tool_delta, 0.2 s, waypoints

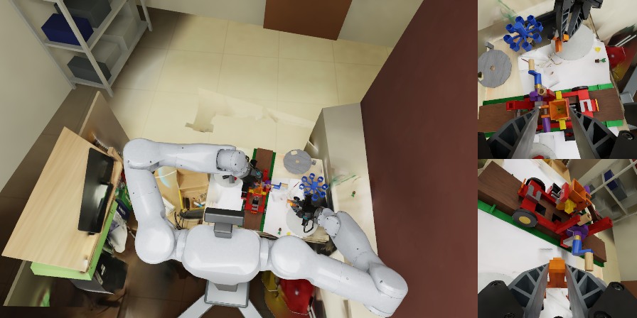R 272 1222 429, -57 60 56, 6 -64 76, 15. L 103 1116 488, 49 87 3, -29 20 -94, 33. Camera 1355, 2 88 48, 100 -2 0

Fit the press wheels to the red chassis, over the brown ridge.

R521509506493498485485 L499500500500500500499
